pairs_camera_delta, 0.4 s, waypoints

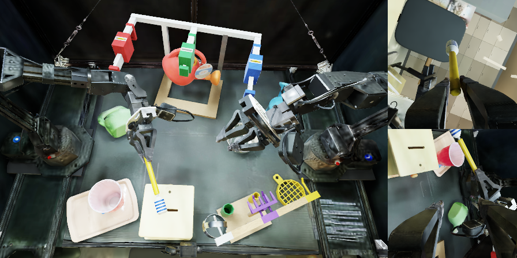R 72 31 529, -78 51 37, -62 -50 -60, 39. L -117 74 597, 34 90 -26, 46 -40 -79, 11. Camera 840, 2 -45 -89

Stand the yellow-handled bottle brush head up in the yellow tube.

R: position x=-22 y=+9 z=+0 rotation rx=+7.9 ry=-6.3 rz=-7.1 grip=-1 | L: position x=+31 y=-13 z=+3 rotation rx=-17.1 ry=+0.2 rz=-12.0 grip=-11
